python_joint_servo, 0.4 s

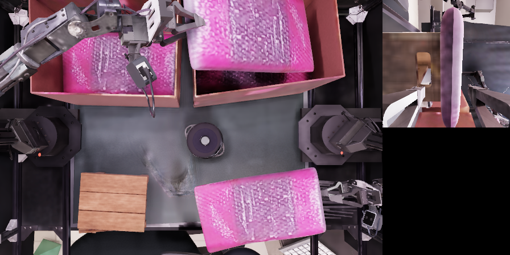R joints 137 17 59 -54 98 78, -182 -412 137, -17 99 0, -1 0 100, 54. L joints 32 -2 -5 -33 38 128, 220 -15 405, 13 -89 -43, 1 -43 90, 31. Camera 8 -2 921, 2 0 -100, -1 -100 0
right.servo_j([2.399, 0.305, 1.030, -0.938, 1.705, 1.361])
right.gripper.move(0.054)
left.servo_j([0.559, -0.035, -0.083, -0.575, 0.655, 2.235])
left.gripper.move(0.031)

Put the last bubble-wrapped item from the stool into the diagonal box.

right.servo_j([2.394, 0.302, 1.033, -0.940, 1.715, 1.358])
left.servo_j([0.583, 0.090, -0.190, -0.666, 0.692, 2.327])
left.gripper.move(0.000)
